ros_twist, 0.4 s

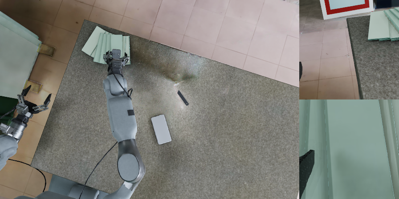R 836 -56 61, 64 25 -73, 21 -97 -15, 85. L 542 220 164, 95 -12 -29, -13 -99 -1, 100. Camera 537 -326 1226, 9 3 -100, 26 -96 -1

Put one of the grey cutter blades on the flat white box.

right_twist: {linear: {x: -0.123, y: -0.036, z: 0.012}, angular: {x: -0.12, y: 0.15, z: -0.35}}
right_gripper: {position: 0.085}
left_twist: {linear: {x: 0.000, y: 0.000, z: 0.000}, angular: {x: 0.00, y: 0.00, z: 0.00}}
left_gripper: {position: 0.100}
